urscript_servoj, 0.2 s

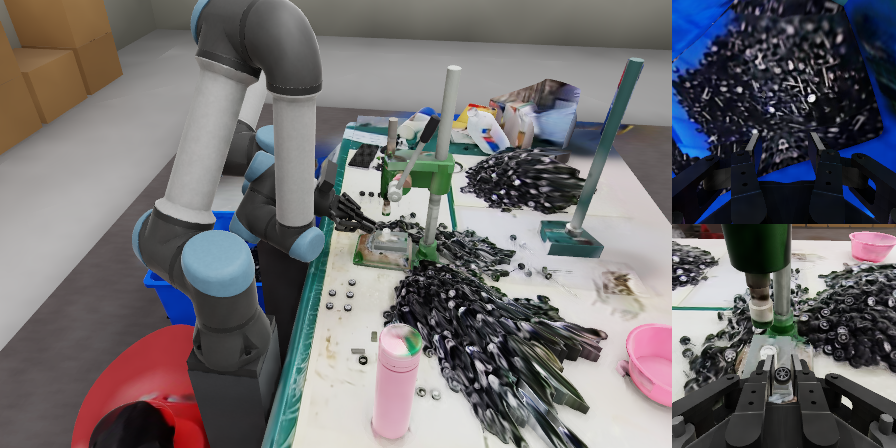R joints -121 -59 152 -228 -135 36, 237 81 99, 86 5 -50, 6 -100 0, 15. L joints -89 -17 141 -215 -90 19, -140 512 -266, 0 1 -100, 95 -31 0, 43. Camera 284 -805 751, -11 80 -59, 99 14 0
servoj([-2.1152, -1.0267, 2.6609, -3.9781, -2.3636, 0.6283]) # right
rq_move(209) # right
servoj([-1.5491, -0.2881, 2.4667, -3.7528, -1.5714, 0.3373]) # left
rq_move(127) # left

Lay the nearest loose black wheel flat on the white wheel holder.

servoj([-2.2230, -0.9764, 2.6171, -4.0971, -2.2256, 0.4595]) # right
rq_move(254) # right
rq_move(126) # left
